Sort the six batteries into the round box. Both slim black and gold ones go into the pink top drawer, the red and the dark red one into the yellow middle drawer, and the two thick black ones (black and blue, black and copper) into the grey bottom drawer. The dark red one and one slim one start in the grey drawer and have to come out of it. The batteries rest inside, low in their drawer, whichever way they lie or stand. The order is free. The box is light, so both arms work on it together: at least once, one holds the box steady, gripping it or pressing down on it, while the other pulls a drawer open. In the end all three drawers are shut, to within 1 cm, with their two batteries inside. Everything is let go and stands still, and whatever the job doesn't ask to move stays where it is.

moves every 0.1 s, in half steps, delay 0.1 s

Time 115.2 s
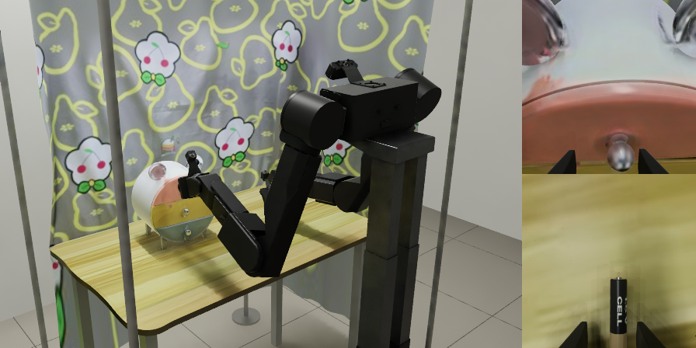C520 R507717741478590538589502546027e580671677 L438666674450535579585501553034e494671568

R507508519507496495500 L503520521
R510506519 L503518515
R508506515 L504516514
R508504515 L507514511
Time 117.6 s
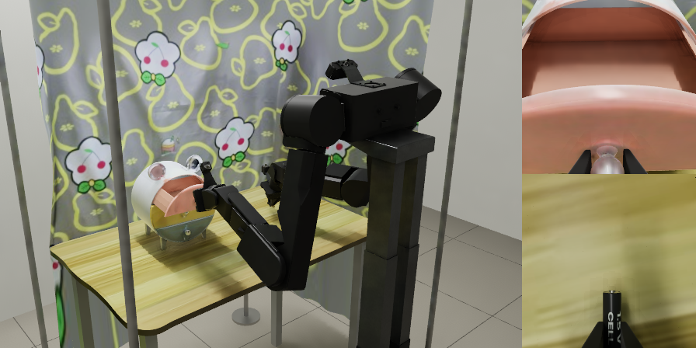C520 R508711743481591537589499546009e585668689 L452669656450536579585500553017e508670550

R489482501 L518504476
R489484501 L516502477
R492490501 L517502480
R494494500e502494510 L517504480
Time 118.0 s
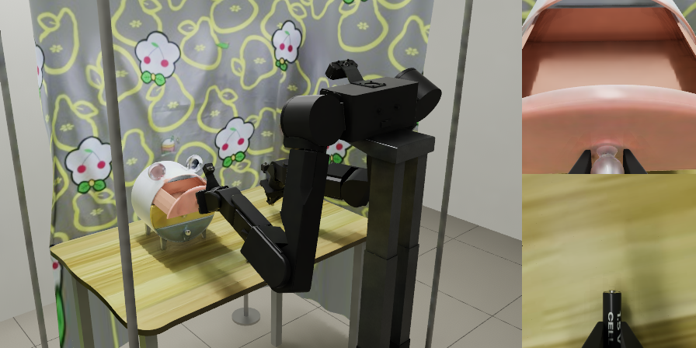C520 R507710744480590539589500546009e585668690 L454669653450536579585500553017e511669547

Re504496511 L517504480
L515502482
R508500506 L512502486
R506500505 L508504491
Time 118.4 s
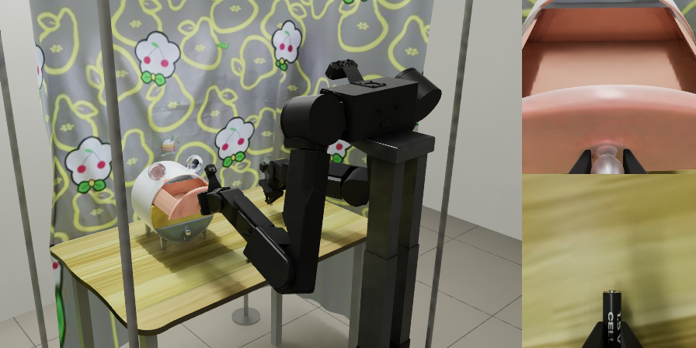C520 R506709743479590539588500547009e584667690 L455669651450536579585500553017e512668545

L506502492
L506504492
L507502495
L505502497
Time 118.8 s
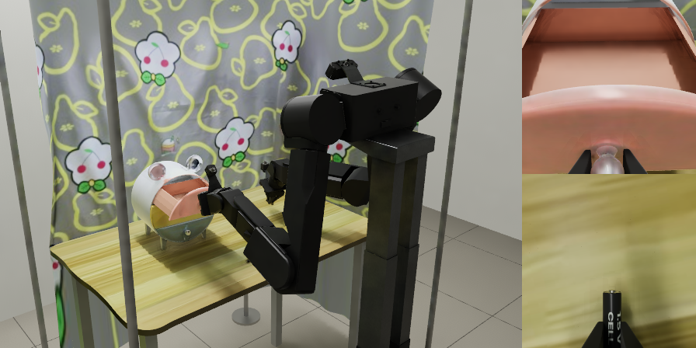C520 R507709744480590539589500546009e585667691 L456669650451536579585500553017e512668544

hold
hold
hold
hold
R493488486502494504492 L500500500500500500520
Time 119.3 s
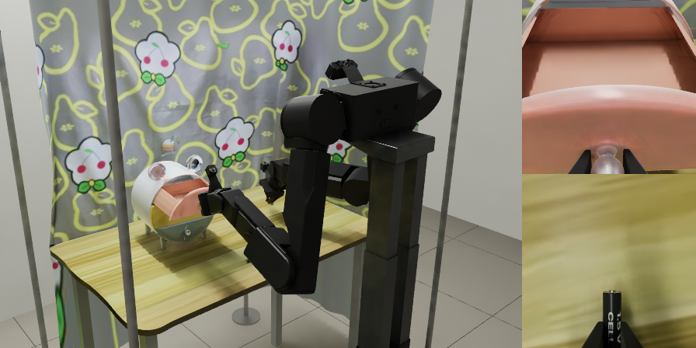C520 R507709744480590539589500547009e585667691 L456669650451536579585500553017e513668543

R488474474504488508492 L500502500500500500520
R482462456505484512492 L505496488500498500540
R482462443506482515492 L510492479500498500531
R481460442507482514492 L514490478500500500518
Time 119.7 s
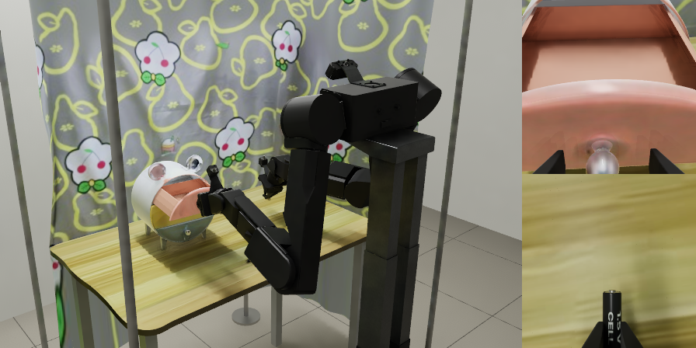C520 R504702739471587540584504553009e587668690 L458669649452537580586500552053e513667542

R480456446507482514492 L520502480494498498500
R477452447508480515492 L530514483490496494500
R481452445507480516492 L543522489486498491500
R491472461505488509492 L534514497494498492500
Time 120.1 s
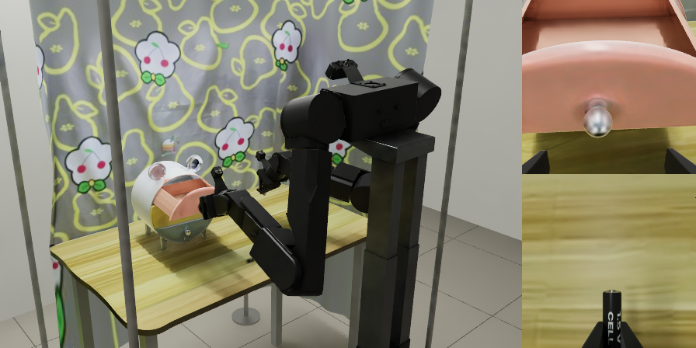C520 R499692729457581540576509565009e590671686 L462671644452544576585502553063e516666538

R488472461505488509492 L538520508494498492500
R483466455507484511492e513504497 L539536509486498488500
R481456442507482514492e513504497 L554544514484500484500
R488472461505488509492 L535528511492498491500
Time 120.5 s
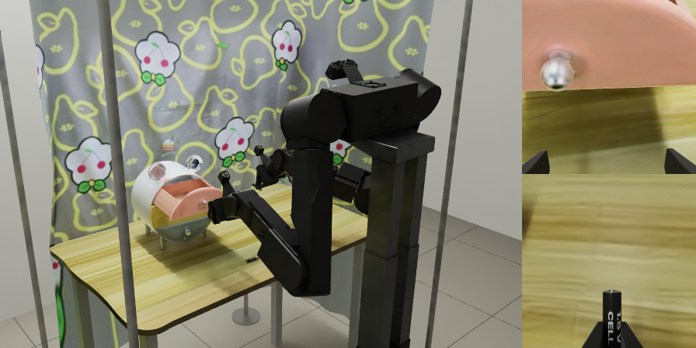C520 R495684721446575539568511573009e592672685 L469677644455554571585502553063e520667539

R488472461504486511492 L535528511493498489500
R486468452504482511492 L540538508486498488500
R481456442507482514492 L551544514484498484500
R487470460504488511492 L537532512491498489500
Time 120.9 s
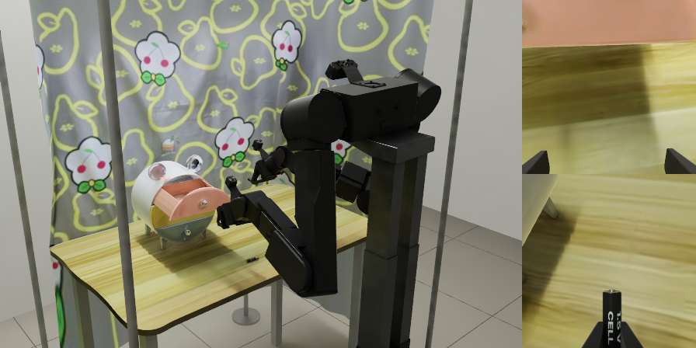C520 R492677713436568535559513580009e593672685 L475683644458564564584502554063e524669542

R485472459502488510492 L534532513491498489500
R483466449504484511492 L538544508483496489500
R476454438506480515492 L550550516484498484500
R483468455504486511492 L538532517490500487500
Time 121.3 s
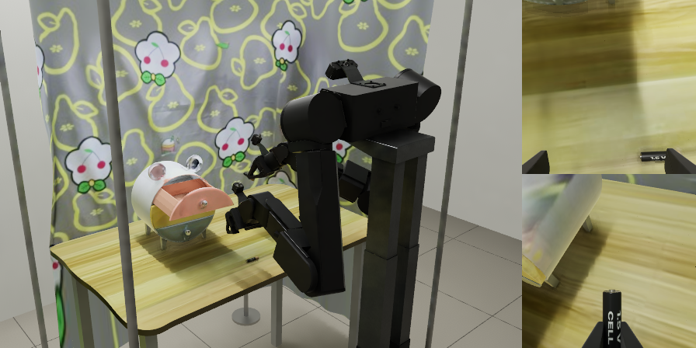C520 R488669706428562532549513586009e593672685 L483690645462573557584502554063e528671545

R482470456502488510492 L531532513489498491500
R477462447504484514492 L534538513485496490500
R472448434504480517492 L551546520484498484500
R479462451501486511492e483496501 L536530520491498489500
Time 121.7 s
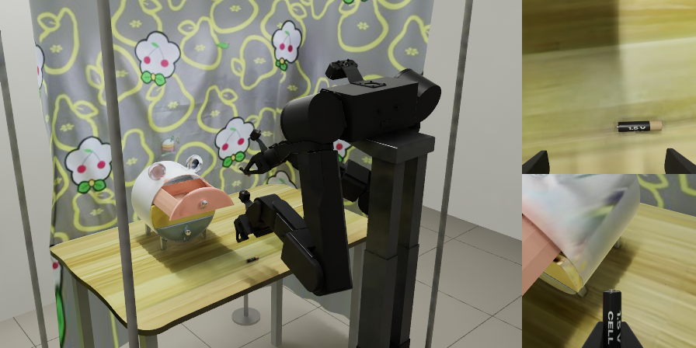C520 R485661697420554526537512592009e592671685 L491699645468583546583501555063e532673549

R473462451501484511492e479492509 L522532521492498494500
R464456449507478511492 L515540523492498494500
R464452449508476512492 L517546530492500491500
R456462450505474509492 L504536532
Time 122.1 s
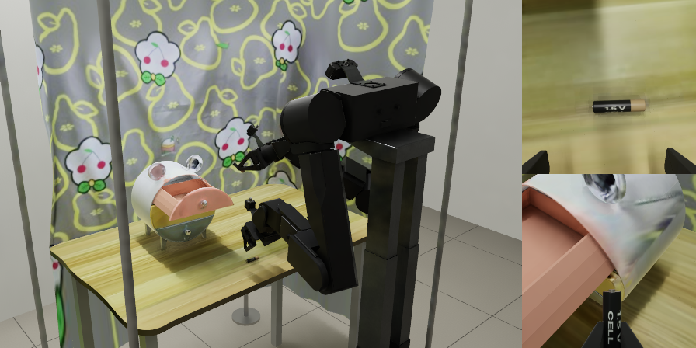C520 R480655689414548517526511596009e589670687 L495706645472587540583501555063e535674552

R447470445505468507492 L493528533
R453480460503478503492 L494518526
R448498469503478497492 L496508523
R437506460502468494492 L499498520
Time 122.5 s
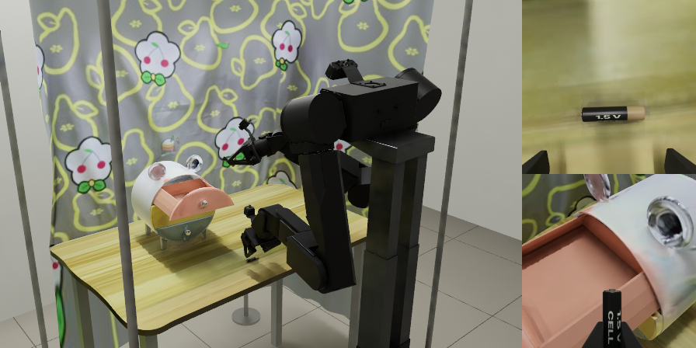C520 R473648680410543502505508600009e583666692 L495711647473588538583501555063e534675555

R450506479504480495492 L498496521
R447506479502480494492e451462527 L498494521
R440514463502468491492e443452530 L499494520
R452510483506482492492 L500496516
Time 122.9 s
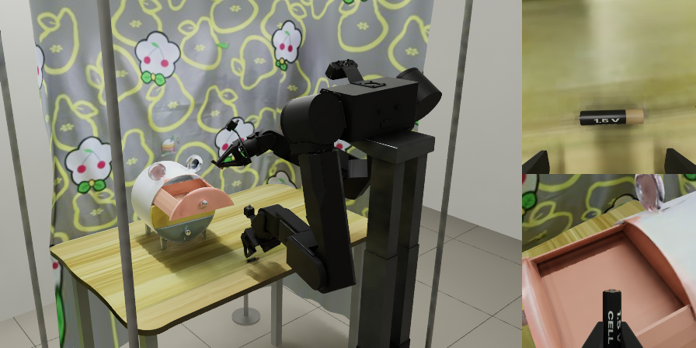C520 R464648673413546484485506599009e575660697 L495711648473588539583500555063e534675556

R449510486504484493492 L499500507
R444520464503470490492
R450514482503482490492
R457514490506486490492
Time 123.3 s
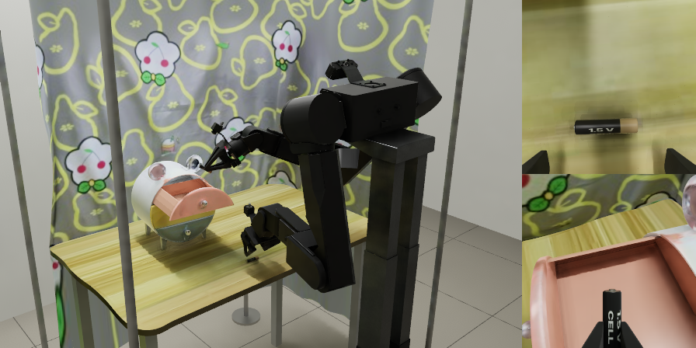C520 R455649669418550471468502595009e566650702 L495711650473588540583500556063e534676557

R464532480507480485492e452446514
R460532485506484484492e449442514
R467522493509486486492
R475526489506490487492
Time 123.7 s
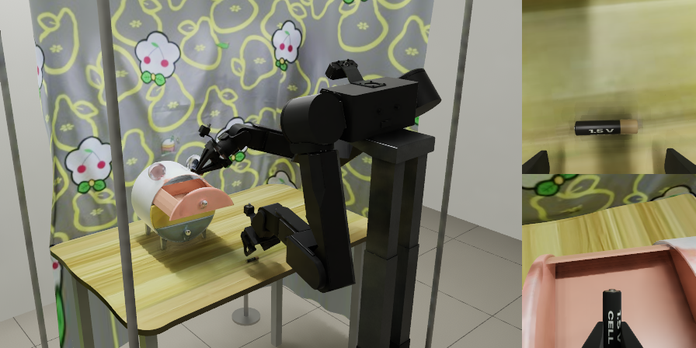C520 R449652667427558465456500590009e558641706 L495711650473588540583500556063e534676557

R479528490506492487492
R482520490503492490492
R482516490503494490492
R483518489503494490492e470466498
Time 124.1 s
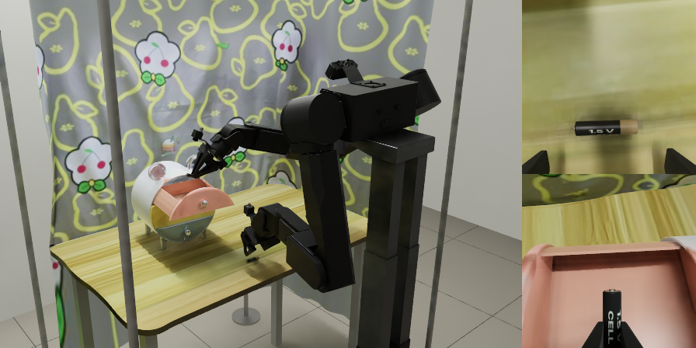C520 R447655667433564463451499587009e553635706 L495711650473588540583500556063e534676557

R485518487505494491492e470464498
R485518496508494494492
R489512491
R492508488
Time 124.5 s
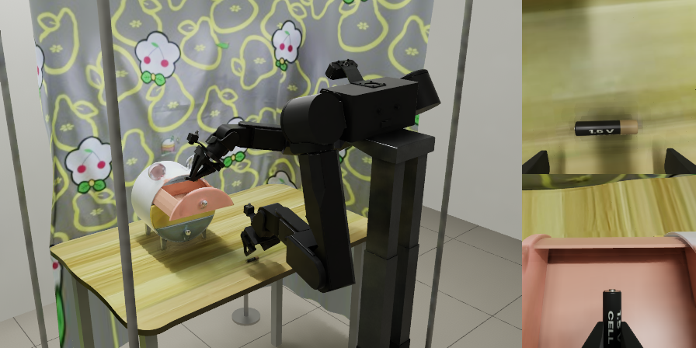C520 R445658667437569463447498585009e550630707 L494711650473588540583500556063e534676557

R495504488
R493502486
R495502488
R496502489
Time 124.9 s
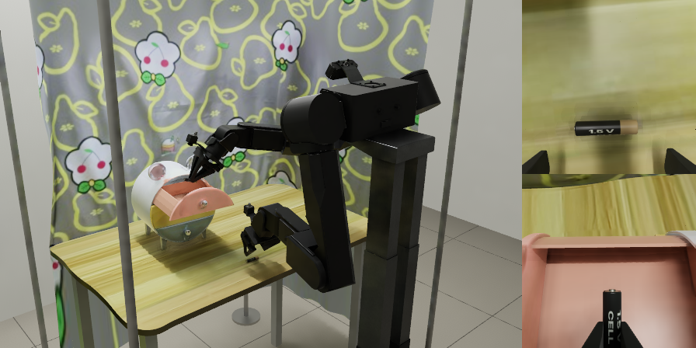C520 R445658666438569463447498585009e549630707 L494711650473588540583500556063e534676557

R498502496
hold
hold
hold
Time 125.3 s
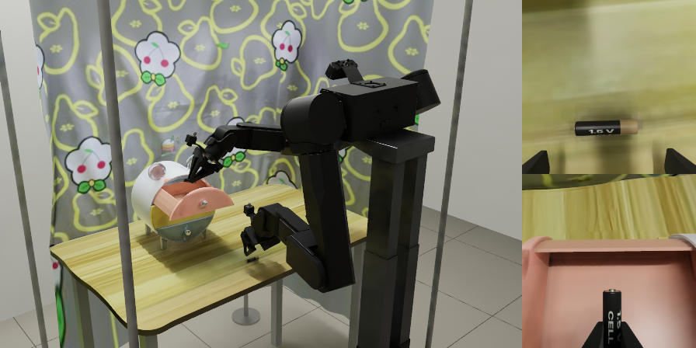C520 R444658666438569462447499585009e548630706 L494711650473588540583500556063e534676557

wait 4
R499514502 L497510503
R499530502 L494522508
R500546506 L491530511
R503554505 L492532509
R503546505 L494526508
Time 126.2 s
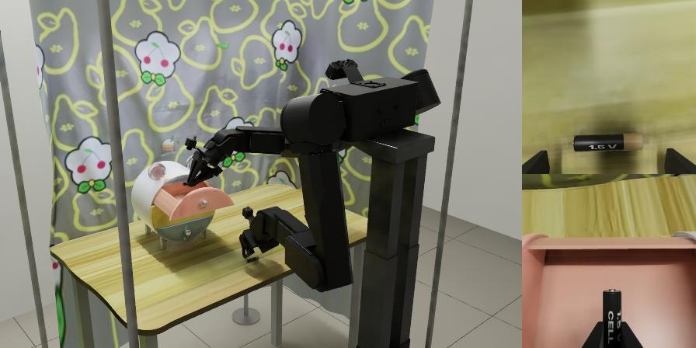C520 R444663666437568461447499585009e548630705 L493715651472587540583501556063e533676559

R502536501e496494499 L495524506
R501520498e495490503 L495516506
R503510503 L497512503
R498496512503500500514 L497508503
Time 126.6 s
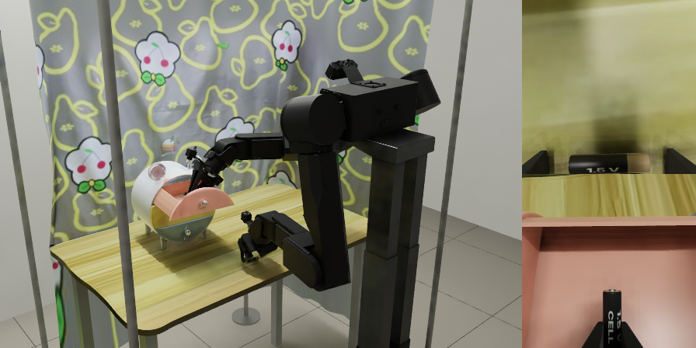C520 R444669665439569461446500584009e548631705 L492718653472588539583501556063e532677560

R499496510501500498514 L499508502
R501484508501502498512 L497506503
R502470501 L499504502
R509444495 L498504499501500498471
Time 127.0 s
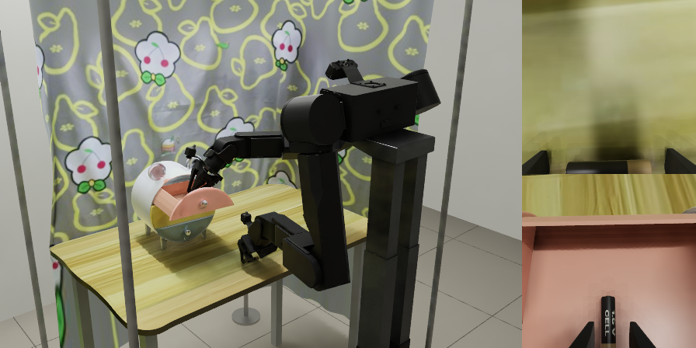C520 R444668666440570462447500585019e548630705 L492719653472588539583501556063e532677561

R515420489499498507500 L498504499501500498471
R536426507497498513500 L498504496498500499484
R558446530495500512500e563506556 L498504496498500499492
R562470539496502507500e564506551 L495504496500500500492
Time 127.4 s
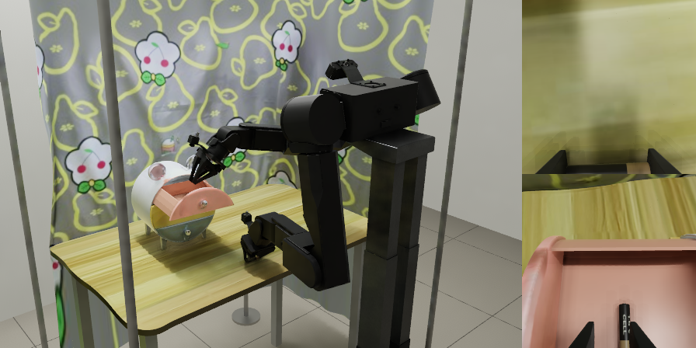C520 R448657664437567461447500585019e551629709 L492720654473587540584501555043e532677561

R560486540 L498504496500500500492
R559488529 L500506494
R548488524 L501504496
R538490529 L501492496
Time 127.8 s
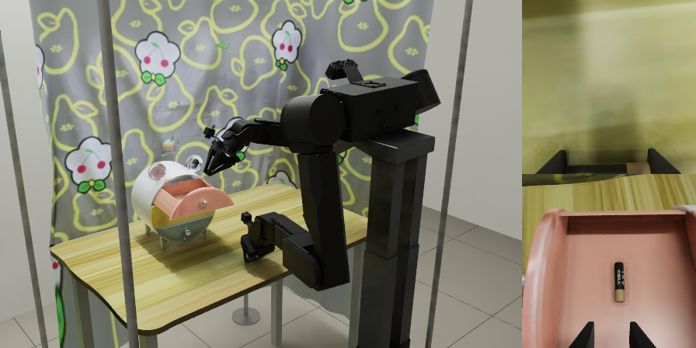C520 R459654673436567461448499585019e562630717 L492720654473587541584500555043e532677561

R530488523 L500480497
R522492514 L500466500
R514496512 L497460503
R509496505 L496458505
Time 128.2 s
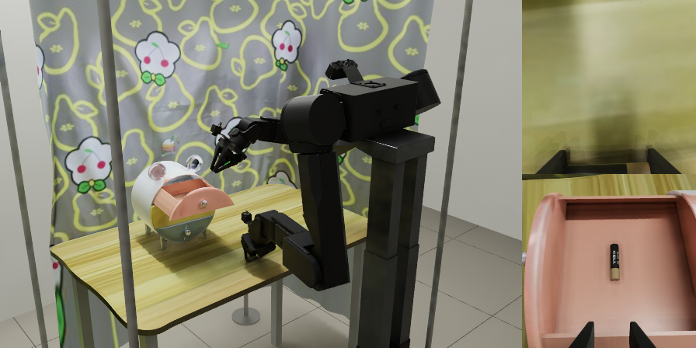C520 R462653675436566461447499585019e566630719 L493718653475589538584500555043e532677561

R507496504 L496464505
R507496504 L496468505
R507496504 L496476505
R506498505 L495476503
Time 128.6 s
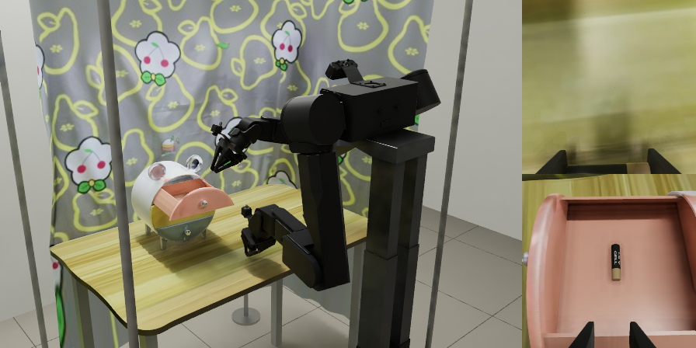C520 R462653675436566461447499585019e566631719 L493714653475589539584499555043e532677561

R503500505 L496474502
L495470503
L493472505
L493480505
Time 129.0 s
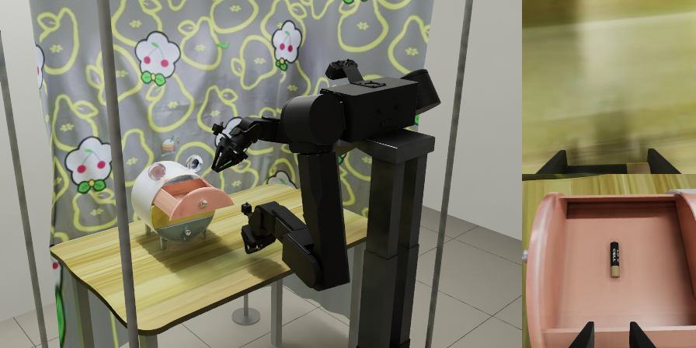C520 R463653675436566461447499585019e567631720 L493711653475589539584499555043e532677561

L493484505
L492484504
L493486502
L493486505
L496490505
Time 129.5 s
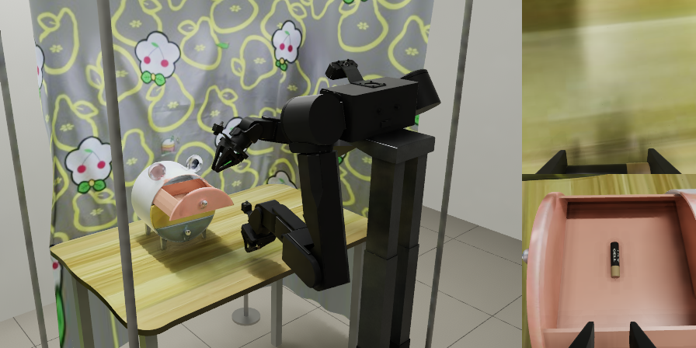C520 R463653675436566461447499585019e567631720 L493710653475588540584499555043e532677561

L497494503
L497496500
hold
hold
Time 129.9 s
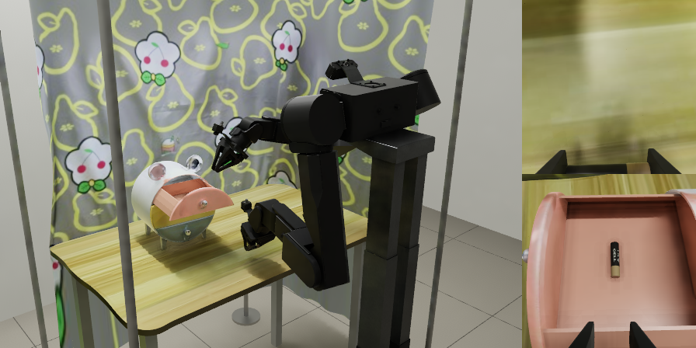C520 R463653675436566461447499585019e567631720 L492709654474588540584500555043e532677561

hold
R500498500499500502500e504506498
R500490503498504506500e511520493
R504484508495512512500e522538487
R508474515491518516500e532556480
R515468531492524519500e543570471
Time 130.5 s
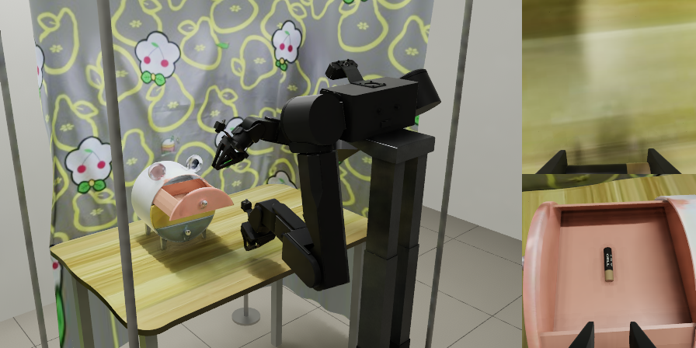C520 R463651677430561463452499588019e570636718 L492709654474588540584500555043e532677561

R522462552492532522500e552578463
R536458572491540524500e561584452
R555464593491546524500e570586444
R575472613492554522500e578584435
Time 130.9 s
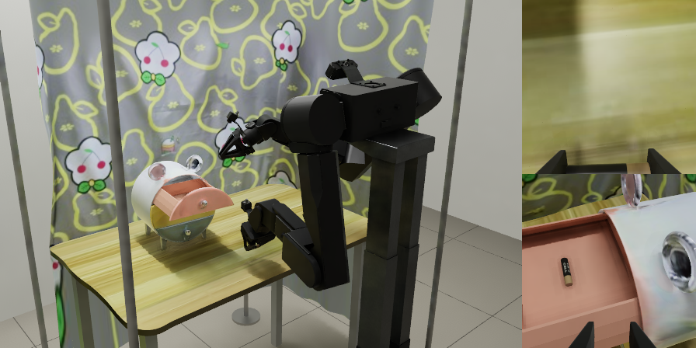C520 R468644690415549481477498597019e581652709 L492709654474588540584500555043e532677561

R599484631493562518500e582578428
R622492634494564513500e584570422
R642502630497566510500e583560420
R655508620499566507500e580548421
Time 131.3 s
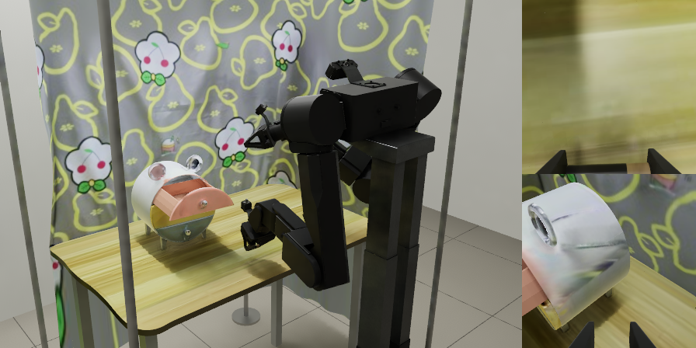C520 R493644721412539525529502596019e598668693 L492709654474588540584500555043e532677561

R661512601502560501500e574538424
R653508582503554500500e564528433
R635504564503544500500e552518444
R606504542503534497500e538512458
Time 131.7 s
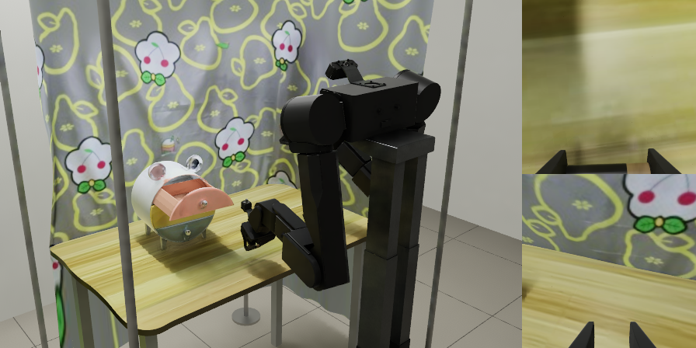C520 R524648739428540557563502578019e611675680 L492709654474588540584500555043e532677561

R566500524503522497500e521506476
R523496507503506500500e508502491
R504496501
hold
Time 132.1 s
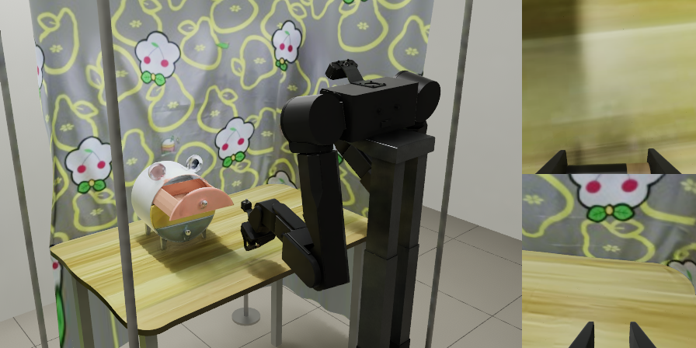C520 R532648742434540563570500572019e615676676 L492709654474588540584500555043e532677561

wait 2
L503480500505498504490
L506460500509498508490
L513424500518498513490
L524406494521498518490
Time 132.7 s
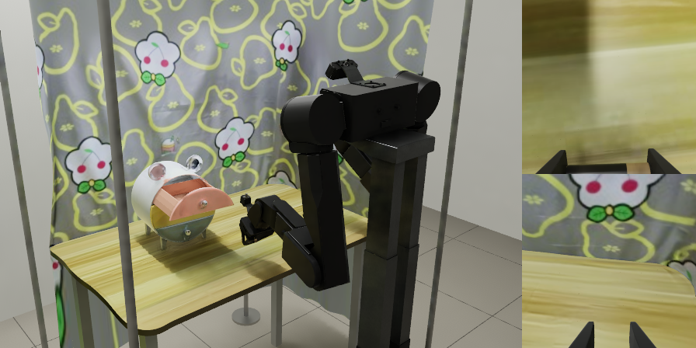C520 R532648742434540564569500572019e615676676 L490703654468584544583502556043e532677561

L532390493526498519490
L534382497530498517490
L533378499531498519490
L531380497529498519490
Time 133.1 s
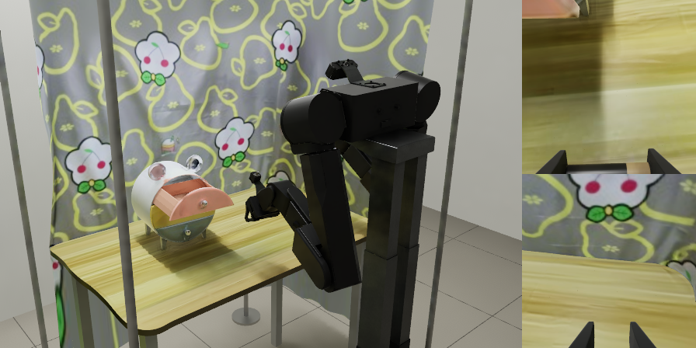C520 R532648742434540564570500572019e615676676 L493681653454569556581507558043e538675557

L531382497530498517490e519496495
L530380499531498519490e512500502
L500396506524502515490
L470412514521502510490
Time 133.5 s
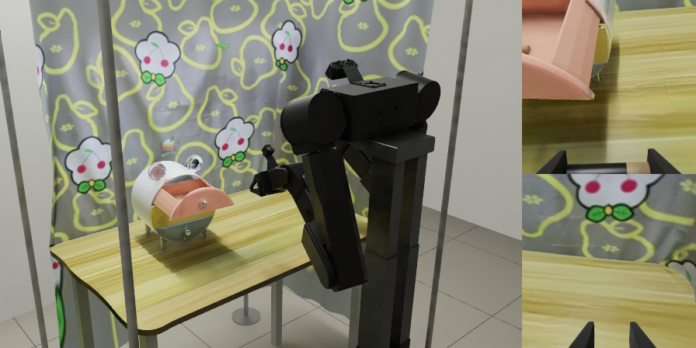C520 R532648742434540564570500572019e615676676 L497656653444549567579506561043e538676558

L435442524514500509490
L422476521506500502490
L419506516496498499490
L444512513493498499490
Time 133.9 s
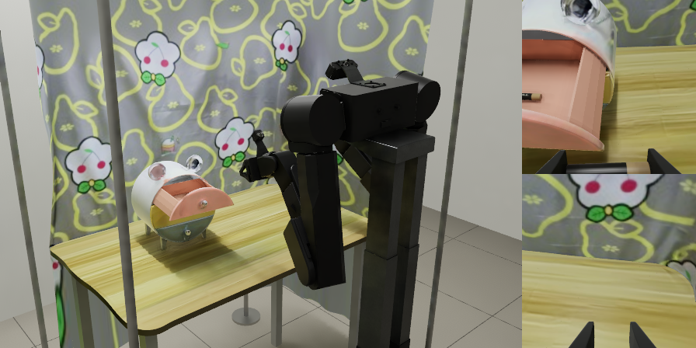C520 R532648742434540564570500572019e615676676 L487648657445543571580503560043e528678564

L443510515496500499490
L438514518497502495490
L414514519493498499490
L440510515
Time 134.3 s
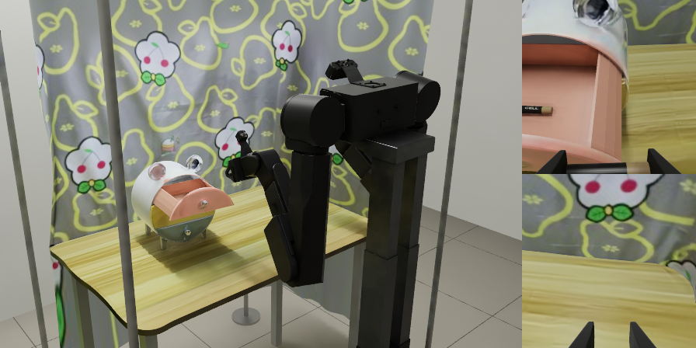C520 R532648742434540564570500572019e615676676 L476649660447545571581502559043e516677567

L442514514495498496490
L438518518494500492490
L414512519494498498490
L439506514
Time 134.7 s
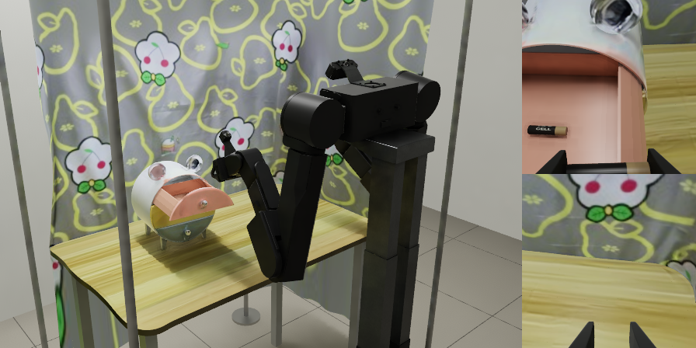C520 R532648742434540564570500572019e615676676 L465651664449549571581501559043e506675570

L441516511494498495490
L438518518494502492490
L416512519495498496490
L440510509
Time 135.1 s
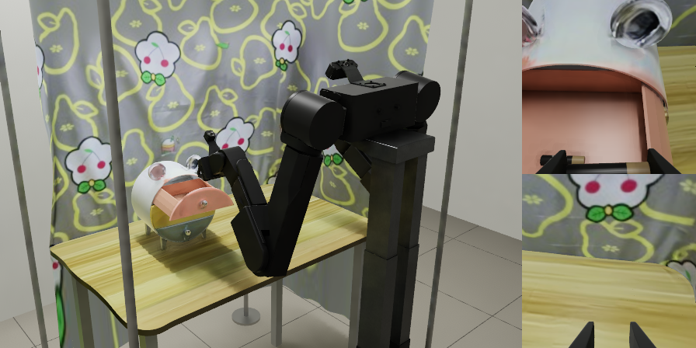C520 R532648742434540564570500572019e615676676 L454652668451552570582499557043e498673573

L458522512494500495490
L467526517492504494490
L460520516491500495490
L467516514493500496490
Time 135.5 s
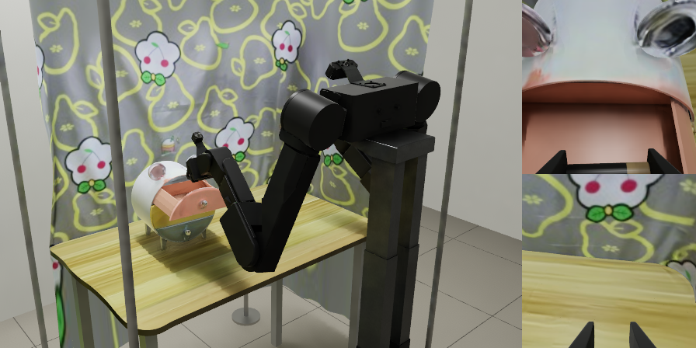C520 R532648742434540564570500572019e615676676 L446655671453555569582500557043e492671575

L477516512495502496490
L482518509495502496490
L485516508494502498490
L488514511
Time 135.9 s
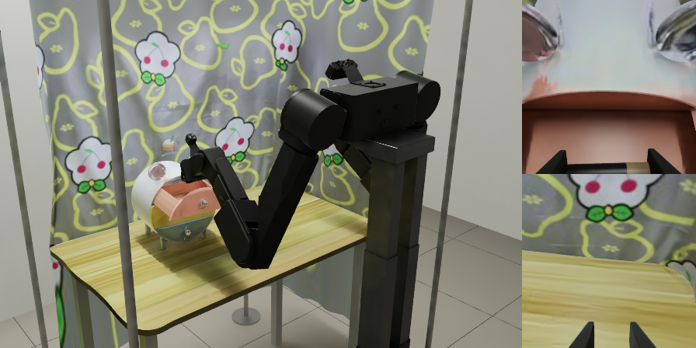C520 R532648742434540564570500572019e615676676 L442658672454558567583500556043e489669577

L488512511495502496490
L493516512494502495490
L491512511
L495508506e486492498
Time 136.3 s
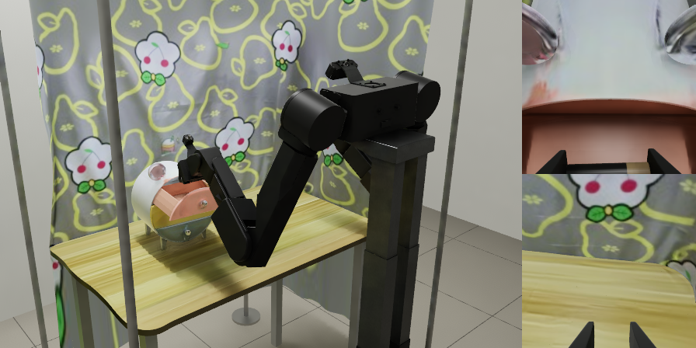C520 R532648742434540564570500572019e615676676 L440659674455560566583500556043e487669578

L497508503e488494495
L497504503
L497502503
L499502504
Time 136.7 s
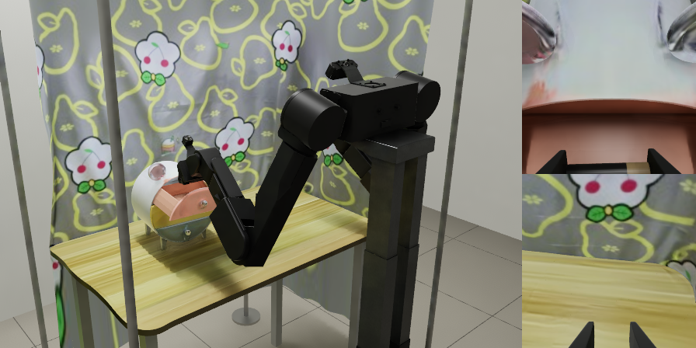C520 R532648742434540564570500572019e615676676 L440660674456561566583500556043e486668578

L499502504
hold
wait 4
L501508498494502498490
L503514497488502493490
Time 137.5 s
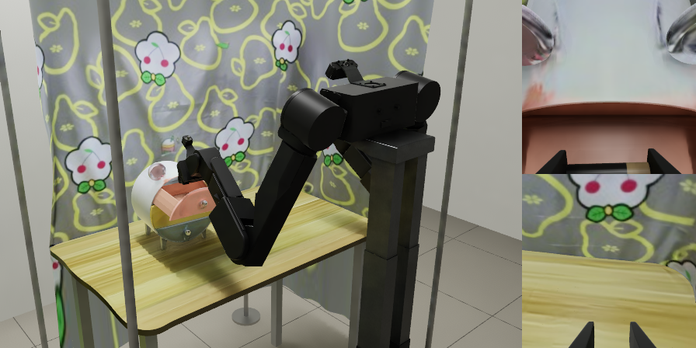C520 R532648742434540564570500572019e615676676 L440661675457562565583500555043e485668578

L501524496479500488490
L501530498474500484490
L503532500476500485490
L501534498479500485490
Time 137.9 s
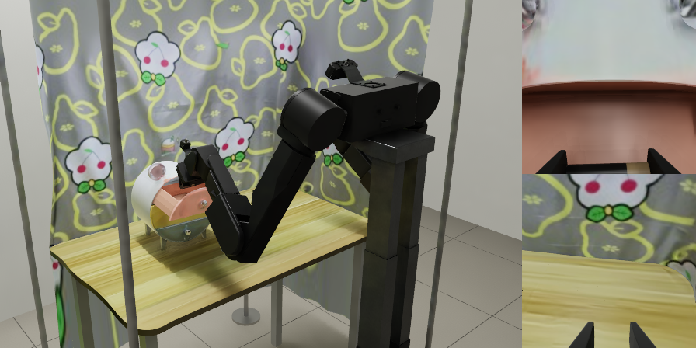C520 R532648742434540564570500572019e615676676 L441666674464577554584500555043e482666581

L503532497485500490490e474484497
L501528498493500496490e478484486
L500518494
L501510498
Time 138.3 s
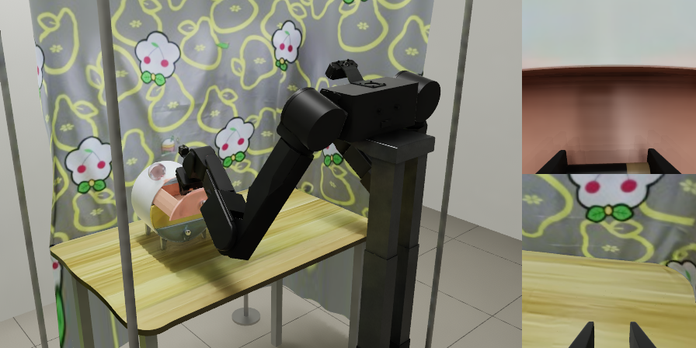C520 R532648742434540564570500572019e615676676 L441671673468582548584501555043e478663581

L504504501500500497514
L506502500500500497514
L502492501506500502511
L502484504512500507500e493494484
